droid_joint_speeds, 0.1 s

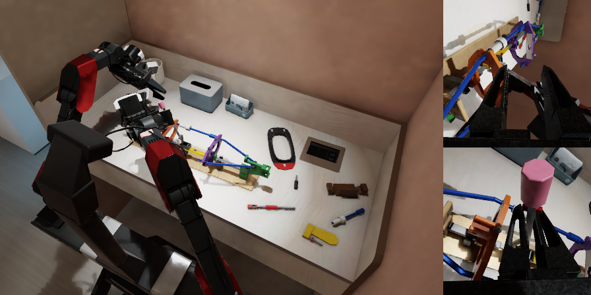R joints 62 137 -128 32 -42 3, 355 111 181, 87 18 -45, 38 -83 40, 6. L joints -1 136 -125 67 -68 -15, 431 192 181, 16 -90 -40, 1 -40 92, 28. Camera -192 -428 854, 57 35 -74, 52 -85 0

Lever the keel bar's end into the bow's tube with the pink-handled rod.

[0.00, -0.02, 0.08, -0.04, -0.01, 0.01, 1.00, 0.00, 0.00, 0.00, 0.00, 0.00, 0.00, 0.72]
